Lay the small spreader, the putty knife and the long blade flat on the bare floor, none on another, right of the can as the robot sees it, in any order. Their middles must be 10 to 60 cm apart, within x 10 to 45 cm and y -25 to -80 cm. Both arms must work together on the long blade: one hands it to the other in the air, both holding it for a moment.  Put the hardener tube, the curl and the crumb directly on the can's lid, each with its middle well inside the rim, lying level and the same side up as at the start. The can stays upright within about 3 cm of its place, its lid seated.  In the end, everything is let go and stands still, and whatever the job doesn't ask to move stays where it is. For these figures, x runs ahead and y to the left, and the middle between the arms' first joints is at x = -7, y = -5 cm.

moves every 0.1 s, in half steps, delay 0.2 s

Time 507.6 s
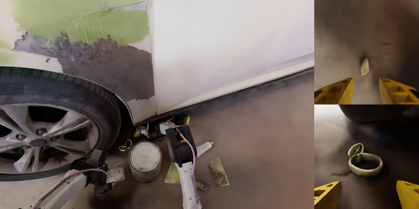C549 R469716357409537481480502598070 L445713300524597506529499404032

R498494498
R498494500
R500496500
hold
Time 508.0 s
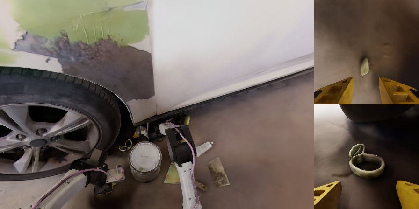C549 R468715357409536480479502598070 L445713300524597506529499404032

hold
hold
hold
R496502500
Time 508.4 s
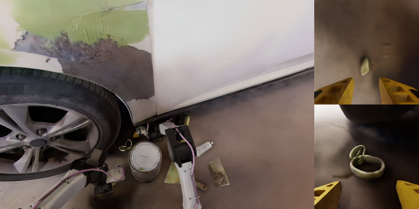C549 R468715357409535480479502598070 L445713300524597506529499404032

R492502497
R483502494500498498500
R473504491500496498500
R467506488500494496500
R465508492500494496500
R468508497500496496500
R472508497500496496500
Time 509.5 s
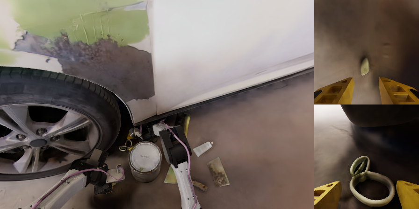C549 R459715354410535473473503596070 L445713300524597506529499404032

R500506504503502494500
R500506504503502494500
R500506504503502494478
R500506504503502494478
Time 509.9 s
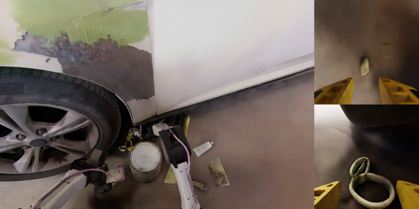C549 R459715354410535474473503596070 L445713300524597506529499404032

R500506504502500496488
R500506504504500496494
R500504504504500496494
R502506502502500496495
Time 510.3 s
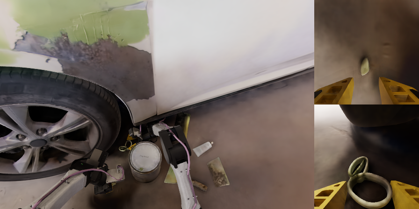C549 R459715354410535474473503596054 L445713300524597506529499404032

R502506500502500498505
R502506500
R502506500
R502504500
R506504503
R512504503502502498500
R525500507500506500500
R539498510500508500500
R555496514500512502500
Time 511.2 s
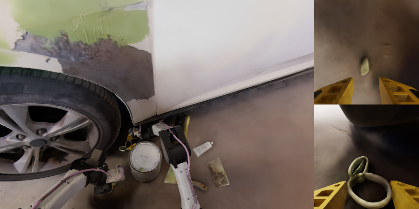C549 R459715354410536474473503596054 L445713300524597506529499404032

R574492522500516504500
R587484532503520508500
R592480538505522513500
R593468532504526517500
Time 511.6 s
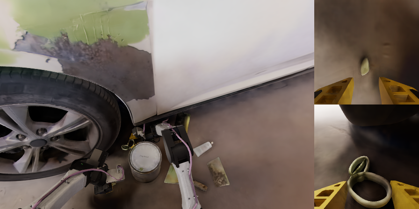C549 R464715356408533478477502597053 L445713300524597506529499404032

R590456526506528521500
R591432512505532525500
R592410506507534529500
R591372498507530531500
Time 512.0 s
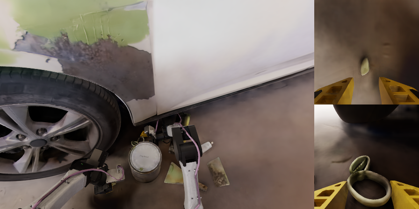C549 R481716360404529494494501600052 L445713300524597506529499404032

R587340495508526533500
R555358498511512529500
R543356477505504525500
R541358458498498520500
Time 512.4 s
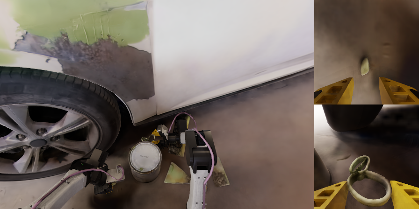C549 R496702361403522514515500599052 L445713300524597506529499404032

R526350424489490513500
R518376431491488511500
R504374422491484507500
R480400405488480501500
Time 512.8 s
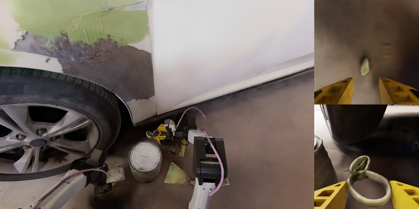C549 R501685357403521514515499599052 L445713300524597506529499404032

R463406393487476495500
R447422396493474489500
R438438405497474488500
R457460431497484492500
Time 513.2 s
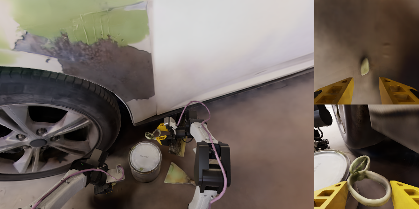C549 R498676348403525505506503600052 L445713300524597506529499404032

R464474446499488494500
R469484454498492496500
R467488454498492496500
R470484461500492498500
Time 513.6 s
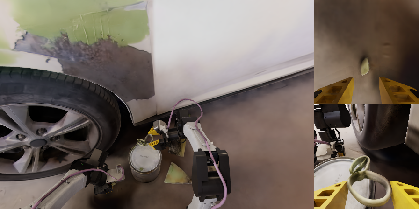C549 R490672339406533494495502600052 L445713300524597506529499404032

R479486474
R488492481
R492496481500500504500
R492492483
